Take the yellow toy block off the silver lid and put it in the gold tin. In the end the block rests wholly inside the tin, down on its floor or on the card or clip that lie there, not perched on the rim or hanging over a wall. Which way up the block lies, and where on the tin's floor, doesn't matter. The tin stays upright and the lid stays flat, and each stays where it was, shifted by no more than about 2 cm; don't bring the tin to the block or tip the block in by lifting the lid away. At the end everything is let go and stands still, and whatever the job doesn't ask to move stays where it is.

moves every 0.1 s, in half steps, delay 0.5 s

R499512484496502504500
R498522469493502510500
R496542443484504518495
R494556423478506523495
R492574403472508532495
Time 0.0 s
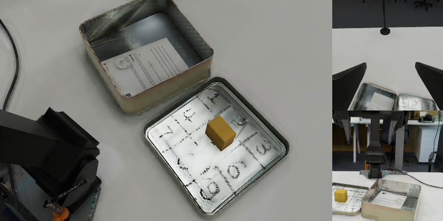C563 R527565351549568555574500433087

R492584395469510534500
R492590392468510536500
R494592394468510536500
R492598401468510536500
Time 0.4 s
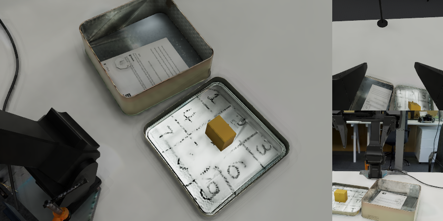C563 R526573340543578546572501431079

R492602406469510534500
R494600426472508532500
R495594442475508529500
R497572470481504521500
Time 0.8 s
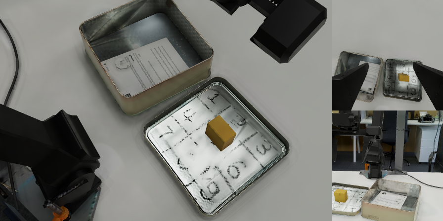C563 R525589318524594525567503425079

R499554484485504514500
R502526496494502505500
R501508499
hold
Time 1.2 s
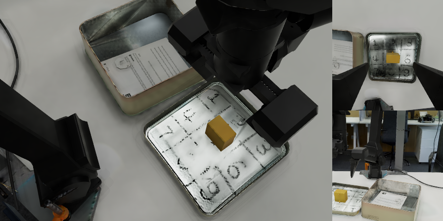C563 R523609303503600505562502421079

hold
hold
hold
R500514503
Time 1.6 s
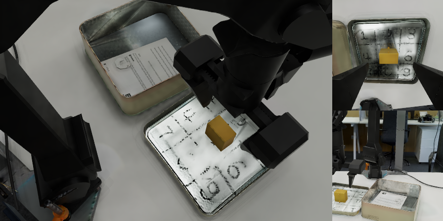C563 R523616301497600498560501420079

R500530506
R498546504
R498552504
R500542503500500500478
R500530500500500500478
R500514500500500500460
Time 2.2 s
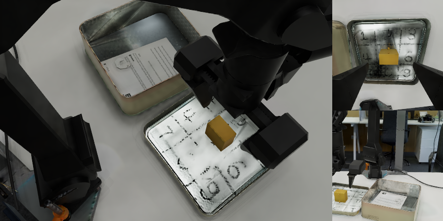C563 R523618301497600499561501421079

R500506500500500500460
R500500500500500500460
R500500500500500500465
R500500500500500500465
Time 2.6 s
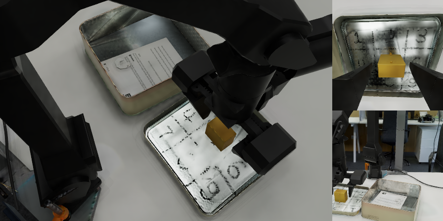C563 R522626302497600499561501421048

R500500500500500500465
hold
hold
hold
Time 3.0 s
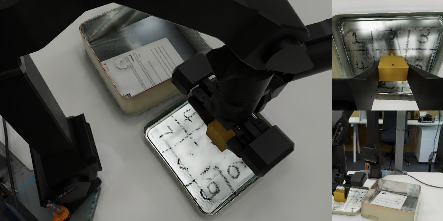C563 R522627302497600499561501421036

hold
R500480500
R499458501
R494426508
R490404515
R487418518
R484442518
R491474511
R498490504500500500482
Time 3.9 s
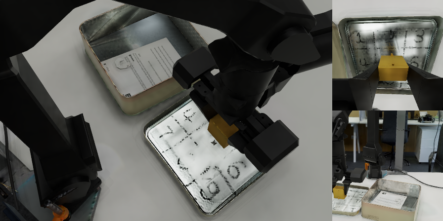C563 R522619302497600499561501421036

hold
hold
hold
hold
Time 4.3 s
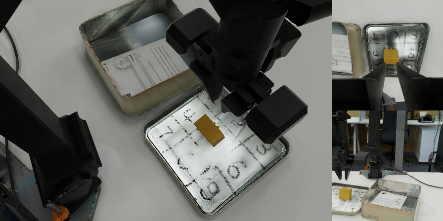C563 R520607306497600498561501421000

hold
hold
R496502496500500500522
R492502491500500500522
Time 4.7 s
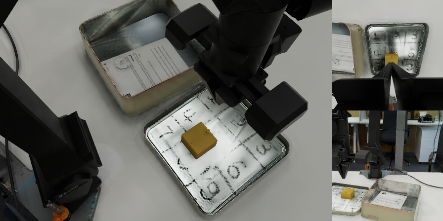C563 R520607306497600498561501421000

R485504484500502500538
R481508480500502500519
R481516477500502500532
R480522475500500500519
R486526483500500500521
R490528490500502500509
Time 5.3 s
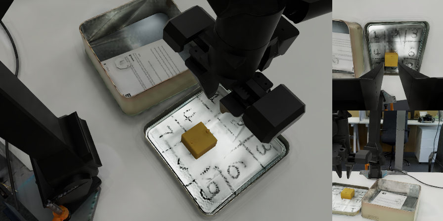C563 R519607304497600499561501420033

R496522496500502500506
R497518497
R499508499
hold
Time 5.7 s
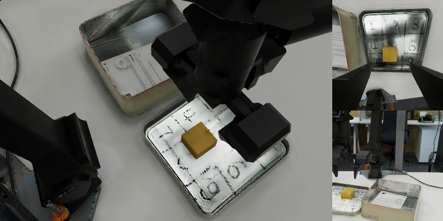C563 R515611300497600499560501420070

hold
hold
R501512501
R501524501
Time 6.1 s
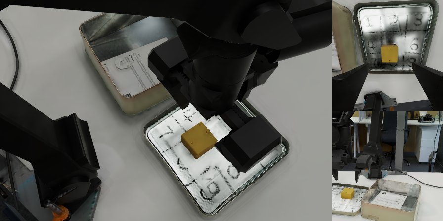C563 R514614299497600499559501420076

R501542501
R503552503
R501550501
R500544500
R500534500500500500480
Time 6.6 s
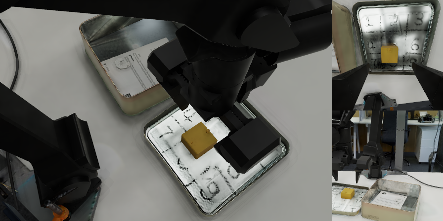C563 R514616299497600499560501420076

R500526500500500500480
R500514500500500500460
R499506499499500501460
R499500499499500501460
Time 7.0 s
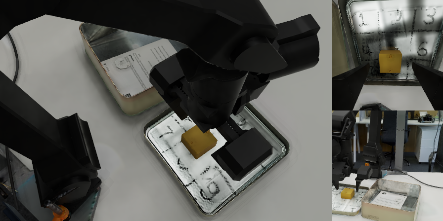C563 R514626300497600499560501420076

R500500500500500500465
R500500500500500500465
R499500499500502500465
hold
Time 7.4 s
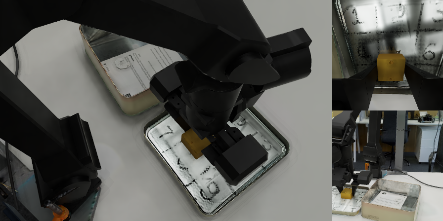C563 R514629300497600499560501420036

hold
hold
hold
R499480501
R501458501
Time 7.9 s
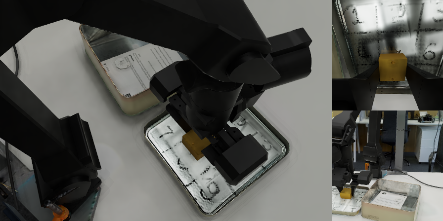C563 R514629300497600499559501420036

R498424510
R491404517
R491416522
R488442522
R495474515
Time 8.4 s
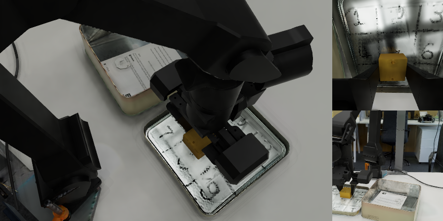C563 R514625300497600499559501419036

R498490504
hold
hold
hold
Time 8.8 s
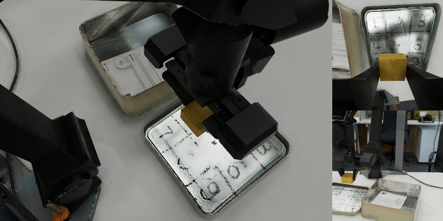C563 R513610304497600499559500419036

hold
R492500515
R483500532
R467500561
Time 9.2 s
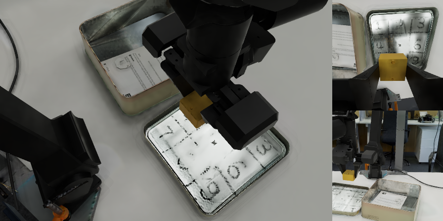C563 R513608304497600499559500419036

R456500582
R445508603
R439516614
R442534606
R450550590
R468560557
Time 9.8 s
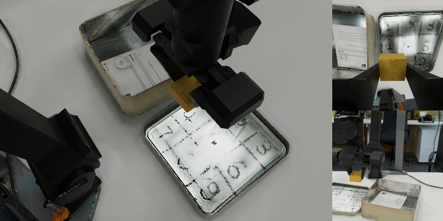C563 R507608315498600498560499420036

R482560533
R495550513
R497540506
R499528499
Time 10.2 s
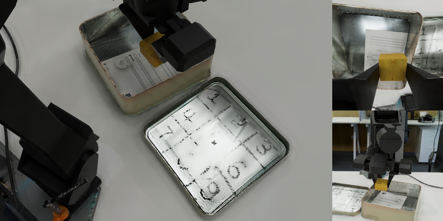C563 R496615335499600497559498420036

R499522499
R500510500
R501504499
hold
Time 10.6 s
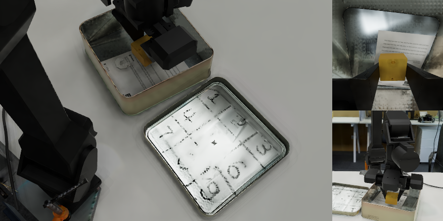C563 R493625339499600497559498420036

hold
hold
hold
R500500500501500501526
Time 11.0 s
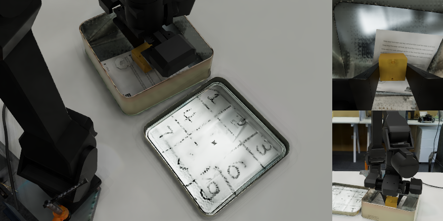C563 R493628339499600497559498419036

R500500500501500501526
R499500501501500501525
R499500501500500500505
hold
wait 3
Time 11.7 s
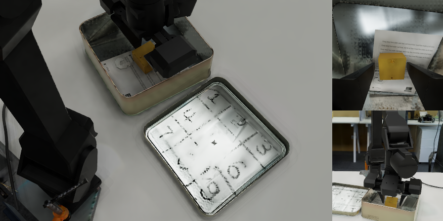C563 R493628339499600497559498419062

hold
R500484500
R500470500
R501442501
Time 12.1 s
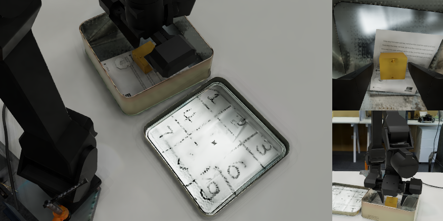C563 R493628339499600497559498419061

R500422500
R501412499
R500414497
R500434500
R500452500
R500478500
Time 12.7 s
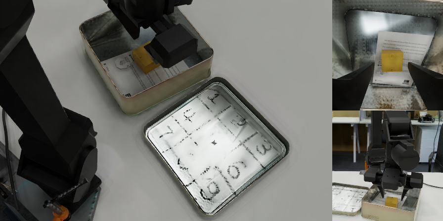C563 R494617340499600498559499419061

R501492501
hold
hold
hold
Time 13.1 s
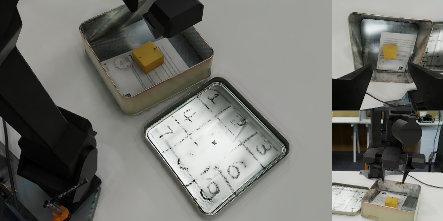C563 R494604339499600497559498419061

hold
hold
hold
hold
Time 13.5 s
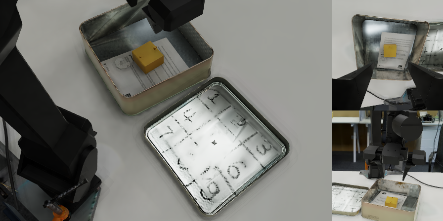C563 R494603340499600497559498419061

hold
hold
hold
hold
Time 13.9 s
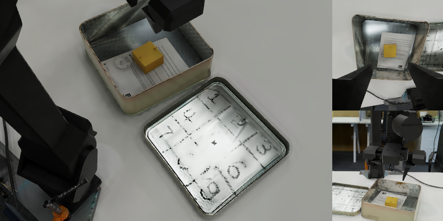C563 R494603340499600497559498419061

hold
hold
hold
hold
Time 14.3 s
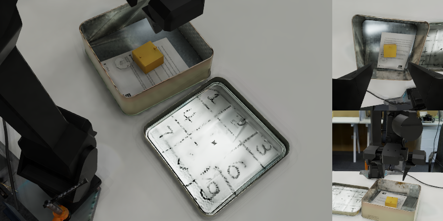C563 R494603340499600497559498419061

done
